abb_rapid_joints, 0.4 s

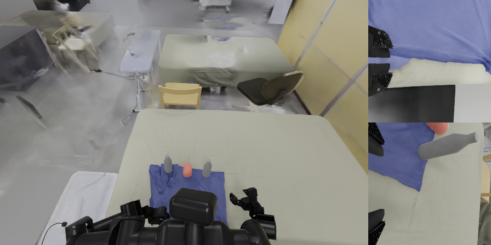R joints 29 -9 -22 -130 -2 41 35, 381 -321 144, 79 24 -57, 28 -96 -2, 82. L joints -5 66 -54 -120 9 21 -31, 212 131 30, 2 -60 -80, -100 -4 1, 9. Camera -118 47 1339, 68 0 -73, 2 -100 2
T_ROB_R: MoveAbsJ [28.8,-9.5,-21.5,-130.2,-2.1,40.6,34.6], vmax, fine, tool0;
T_ROB_R: g_MoveTo 82.4;
T_ROB_L: MoveAbsJ [-5.3,65.5,-54.3,-119.7,9.4,21.2,-31.5], vmax, fine, tool0;
T_ROB_L: g_MoveTo 9.2;

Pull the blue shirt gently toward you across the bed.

T_ROB_L: MoveAbsJ [-3.5,67.7,-54.3,-121.1,9.7,19.5,-29.9], vmax, fine, tool0;
T_ROB_L: g_MoveTo 0.0;
